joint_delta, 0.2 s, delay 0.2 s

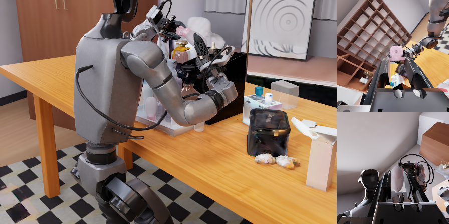R joints -36 -20 -8 9 96 64 58, 259 -58 310, 0 65 76, 58 62 -53, 26. L joints -57 48 -14 -8 -39 -5 -65, 251 0 323, -10 -100 -1, -68 7 -73, 30. Camera -593 -972 530, 59 73 -35, 78 -63 1

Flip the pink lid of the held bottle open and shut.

R482516506530494535535487 L511484503489471503505494
